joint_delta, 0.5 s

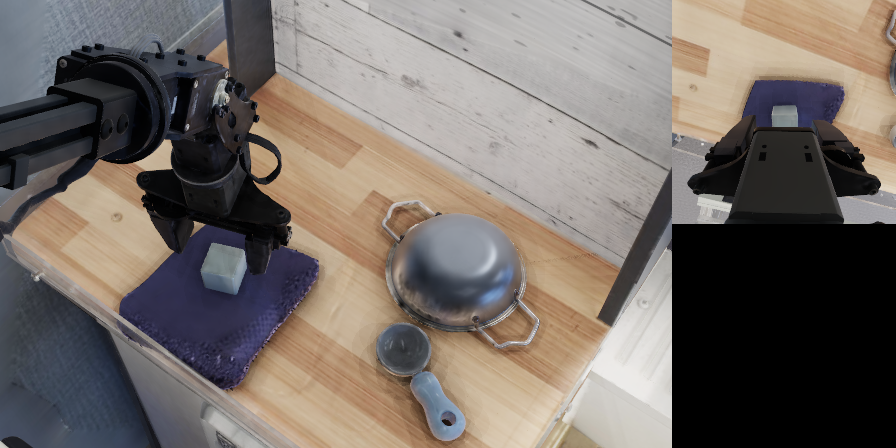R joints 18 6 34 2 48 -3, 257 86 50, 2 2 -100, 33 -94 -1, 52. Camera 35 -177 576, 44 33 -83, 60 -80 0

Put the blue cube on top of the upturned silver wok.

R498538518500452501462
